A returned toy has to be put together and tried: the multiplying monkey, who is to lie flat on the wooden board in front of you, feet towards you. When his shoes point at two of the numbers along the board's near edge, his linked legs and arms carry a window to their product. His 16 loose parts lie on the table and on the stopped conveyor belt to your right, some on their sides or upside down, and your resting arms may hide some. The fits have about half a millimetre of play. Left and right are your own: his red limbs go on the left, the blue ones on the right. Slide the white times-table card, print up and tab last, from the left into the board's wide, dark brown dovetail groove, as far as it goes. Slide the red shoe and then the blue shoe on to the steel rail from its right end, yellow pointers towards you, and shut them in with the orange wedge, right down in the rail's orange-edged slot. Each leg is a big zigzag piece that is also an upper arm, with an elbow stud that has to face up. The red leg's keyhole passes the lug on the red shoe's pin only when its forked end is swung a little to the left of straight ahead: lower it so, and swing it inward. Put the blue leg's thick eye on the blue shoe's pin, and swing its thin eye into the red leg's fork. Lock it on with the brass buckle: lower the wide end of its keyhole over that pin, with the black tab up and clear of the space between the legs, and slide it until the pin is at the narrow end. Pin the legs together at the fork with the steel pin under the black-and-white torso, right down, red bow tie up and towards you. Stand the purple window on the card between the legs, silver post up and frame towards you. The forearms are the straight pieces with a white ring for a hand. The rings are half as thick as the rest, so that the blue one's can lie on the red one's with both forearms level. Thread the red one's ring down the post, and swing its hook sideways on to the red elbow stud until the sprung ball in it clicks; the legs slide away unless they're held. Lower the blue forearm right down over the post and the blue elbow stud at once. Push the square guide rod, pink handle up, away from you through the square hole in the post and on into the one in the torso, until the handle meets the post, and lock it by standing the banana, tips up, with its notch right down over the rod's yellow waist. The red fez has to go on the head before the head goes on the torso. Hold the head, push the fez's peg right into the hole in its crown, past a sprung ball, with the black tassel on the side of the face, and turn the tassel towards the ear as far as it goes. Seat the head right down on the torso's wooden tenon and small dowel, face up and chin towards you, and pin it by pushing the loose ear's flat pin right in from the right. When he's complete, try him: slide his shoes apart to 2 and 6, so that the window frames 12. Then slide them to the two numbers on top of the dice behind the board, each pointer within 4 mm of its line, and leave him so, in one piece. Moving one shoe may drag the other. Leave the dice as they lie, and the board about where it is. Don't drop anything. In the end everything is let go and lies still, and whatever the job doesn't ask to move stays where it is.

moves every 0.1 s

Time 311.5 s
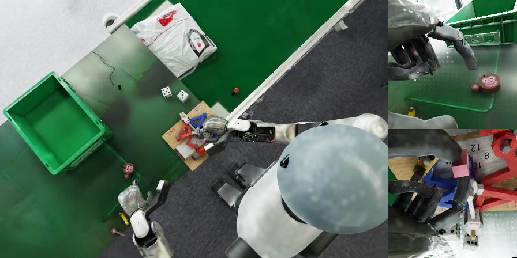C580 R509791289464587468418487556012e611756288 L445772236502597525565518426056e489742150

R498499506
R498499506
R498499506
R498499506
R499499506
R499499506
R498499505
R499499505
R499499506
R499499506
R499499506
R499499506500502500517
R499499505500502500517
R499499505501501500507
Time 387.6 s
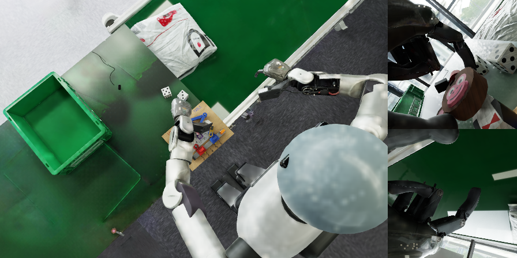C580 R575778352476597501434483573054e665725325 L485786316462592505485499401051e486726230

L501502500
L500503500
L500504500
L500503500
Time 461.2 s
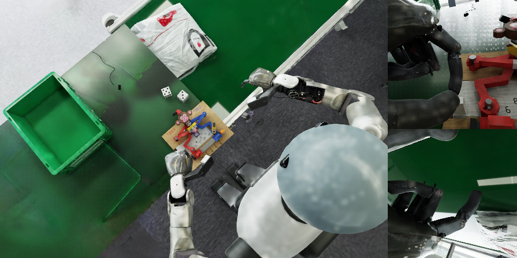C580 R560783341480597491423490563061e653742316 L491786268523593528540517410000e488748169

R477502488498495501500 L481495485499496501500
R477502488498495501487 L480496485499496501514
R473506483497493499487 L475494482499495502507
R467506480497492500500 L470494478498494503500
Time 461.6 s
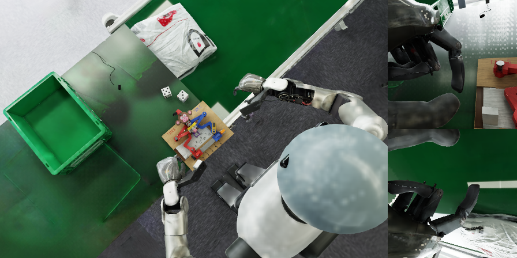C580 R550785335482597486418493557048e644745316 L482783262519594529545518413006e485746163

R477502488498495501500 L480497485498496502500
R478502487498495500490 L480496485498495502511
R473506483497493500490 L475493481498494502511
R467505479496492501500 L470493478498494502505
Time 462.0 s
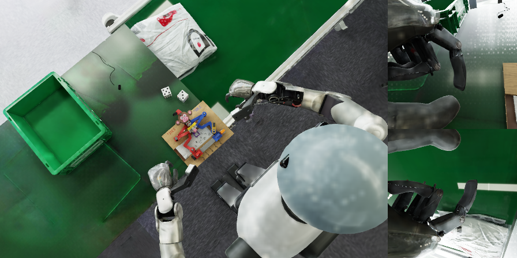C580 R541788329483597480413495549038e635747316 L473780256515595528551517416010e483742158

R477502487498495500500 L480497485499496502500
R477502487498494500483 L480496485499496502513
R473506483497493500483 L475494481498495502513
R467505479496492500495 L470492478498493503507
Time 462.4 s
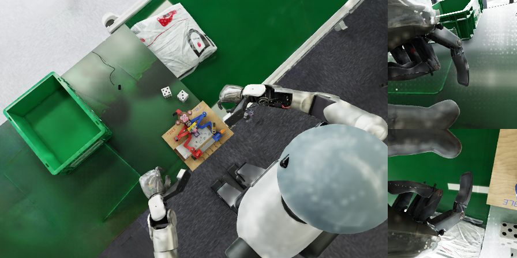C580 R531791322486596475409498542020e625748316 L464778250511596528556517419020e480739153

R477501487498495500500 L481496485498495502500
R477501487498495500481 L482496486498496502519
R474506483497493500481 L478494484499496502519
R471504481497492501500 L475494482499495502511
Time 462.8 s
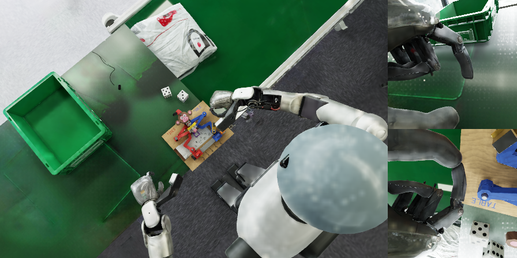C580 R522793316489595470406500534000e615748315 L457775244507596527560518422036e479735149

R478501487498495500500 L482496486498496501500
R488499494 L484497488498497501521
R495498497 L485497489499497502521
R498499499 L486497490499497502511
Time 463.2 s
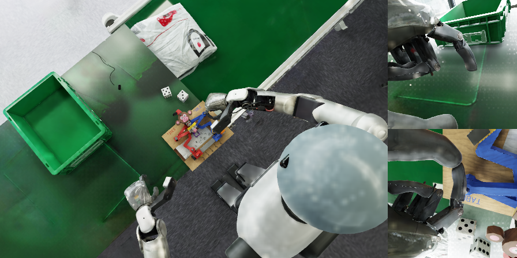C580 R518793314490594468405501531000e610747315 L451774240504597526563518424054e477732146

L489498491499497501500
L490498492
L492499493499498501500
L492499494
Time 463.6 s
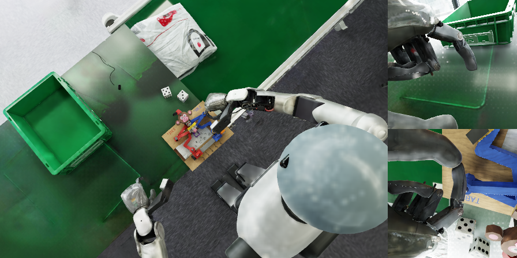C580 R518793314490594468405501531000e609747315 L448773238503597525564518425055e477731145

L493499495
L493499495499498500500
L492500494e502501498
L494500495
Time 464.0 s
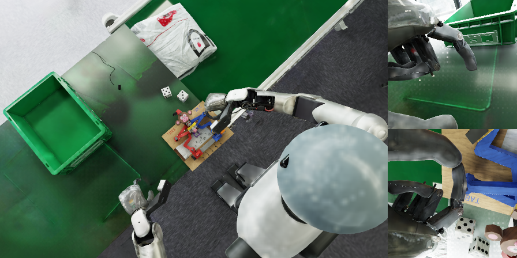C580 R518793314490594468405501531000e609747315 L446772237502597525565517426055e477731144

L497500497
L498501498
L498500498
L498500498
L498500499
L498500499
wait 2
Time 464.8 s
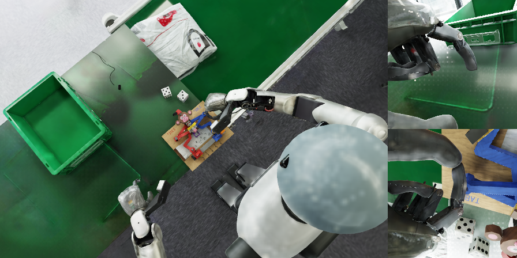C580 R518793314490594468405501531000e609747315 L446772236502597524565517426055e477731144

hold
hold
R501506499
R501511498
R501512497
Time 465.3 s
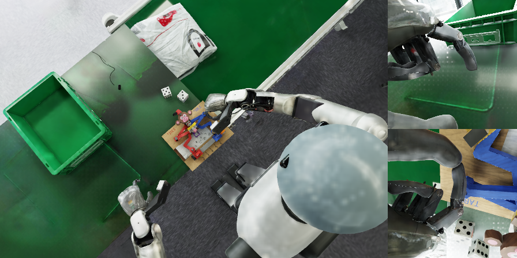C580 R518796314490594469405500531000e609747314 L446772236502597524566517426055e477731144

R501510497
R501506498
R501503496
R501502494
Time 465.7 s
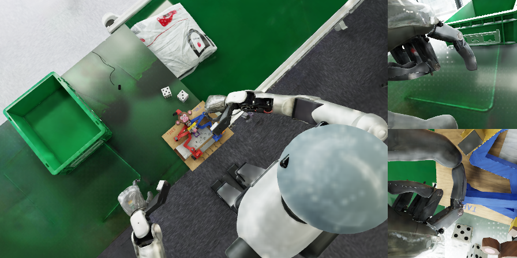C580 R518798312491594468405501530000e609748313 L446772236502597524566517426055e477731144

R500502493
R500501493
R500500493
R501501496
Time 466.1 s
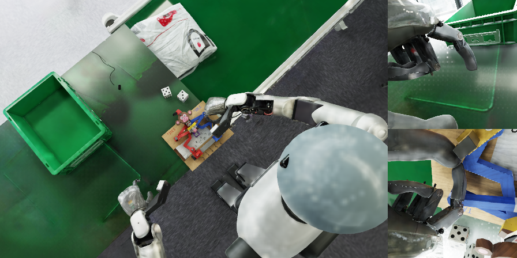C580 R518798310490594469405500531000e609748312 L446772236502597524566517426055e477731144

R501501498
hold
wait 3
R501494502 L512504508499502500500
R501487505 L524508517498504499500
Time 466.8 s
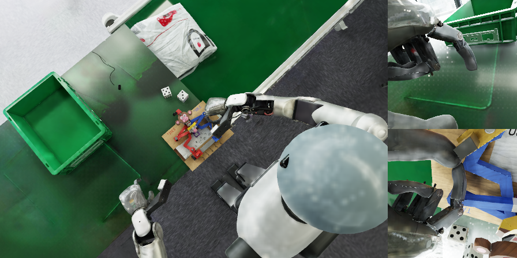C580 R518796310491594468405501530000e610749313 L448774238503597523564516425055e477732145

R500483509 L531509523499506498500
R507481514502502501500 L529508523499506499500
R515480517503505501500 L530508522498506499500
R521483518502506500500 L530508522499506498500
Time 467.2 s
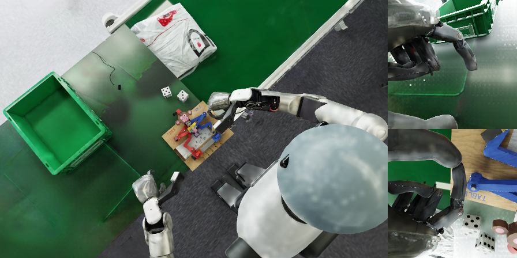C580 R522788314489595470406499534000e615748315 L460778246507598519558512419055e479737152

R525489518502506500500 L530508523499506498488
R528494521504507501500 L529509522498505499488
R530498521504508500500 L529508522498505499495e513517522
R530498521503508500514 L529508522498506498490e514516522
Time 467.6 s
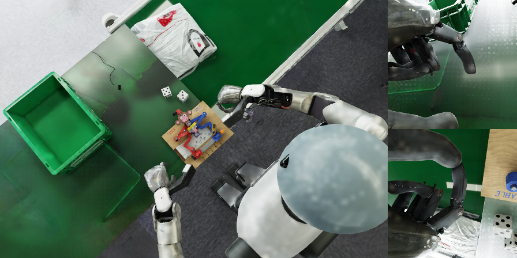C580 R532785322485596476410496543001e626748316 L472782254509598515552508415045e483743160

R530497521503508500508 L531508523499506497490
R531497521504508500500 L530508523499505498500
R531496521504507500510 L529509522498505499483
R532496521503508500510 L529508522498506499483
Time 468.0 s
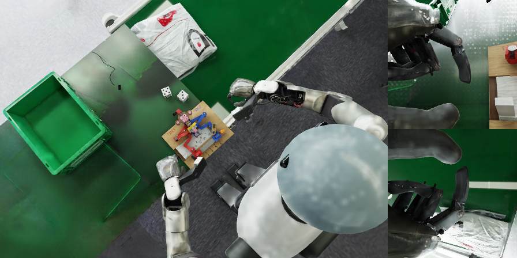C580 R544783330481597483415493552009e638747316 L484786262513599511545504411023e487748169

R530497521503508500505 L526507520499505499495
R530497520503507500511 L526507519499505498483e515509521
R531496521504508500511 L527508520498505498482e516509523
R530497520504508500506 L527507520499504498500
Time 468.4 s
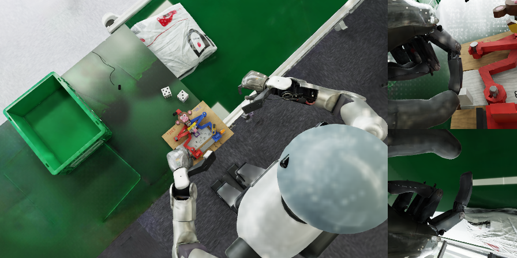C580 R555781338479597490422489561019e649744316 L494789270516598507539500408000e491751177

R530497519503507500520 L515503512
R529496519503507500519 L505500504
R527497518503507500510
R517499511502504500500e512497494
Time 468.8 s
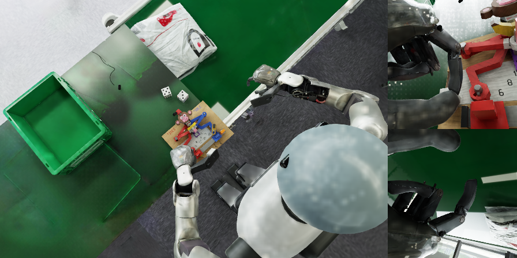C580 R565779346477597496428486568036e657740314 L497790272517598507538500407000e492751179

R514499509502503500520e509498494
R513498508501503500520
R514498508501503500510
R511498508502503500500 Le506502501
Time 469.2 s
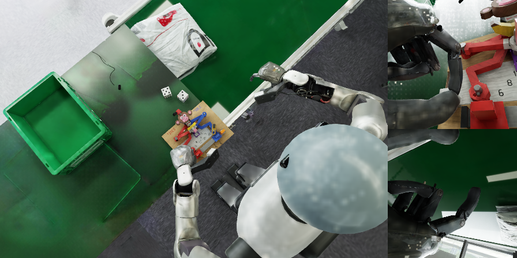C580 R570779349477597499430485570053e661739313 L496790272516598507538500407000e493751179

R509499506 Le507502501
R507498506501502500500
R506498505
R506498505501502500500
